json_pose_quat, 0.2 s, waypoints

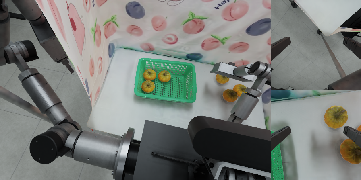R 545 -213 138, 47 1 -88, -9 -99 -6, 92. L 263 469 421, 0 -4 -100, -69 -72 2, 92. Camera -19 142 890, 43 10 -90, 23 -97 0
{"right": {"position": [0.545, -0.213, 0.138], "rotation": [0.018, -0.969, 0.050, -0.243], "gripper": 0.092}, "left": {"position": [0.263, 0.469, 0.421], "rotation": [0.016, 0.928, -0.373, 0.008], "gripper": 0.092}}

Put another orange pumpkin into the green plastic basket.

{"right": {"position": [0.505, -0.294, 0.108], "rotation": [-0.002, -0.968, 0.177, -0.176]}, "left": {"rotation": [0.015, 0.928, -0.373, 0.008]}}
